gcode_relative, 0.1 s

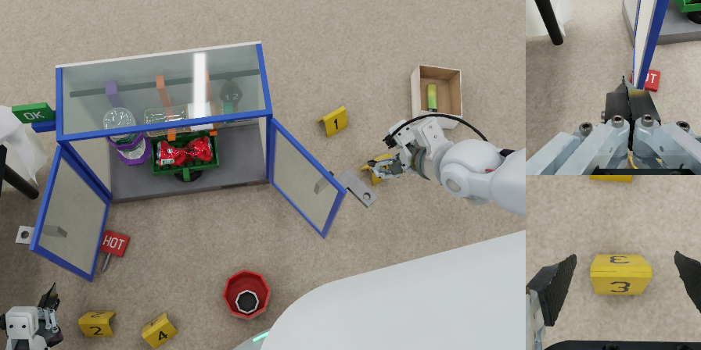R 477 -304 86, 51 18 -84, 34 -94 1, 79. L 349 401 165, 82 -23 -53, -27 -96 0, 0. Camera 103 66 1172, 34 -9 -94, -25 -97 0

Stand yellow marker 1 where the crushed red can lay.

T1 G91 G1 X20.7 Y8.5 Z1.1 A0.3 B-0.9 C-0.9 S94.7
T2 G91 G1 X0.0 Y0.0 Z0.0 A0.0 B0.0 C0.0 S0.2
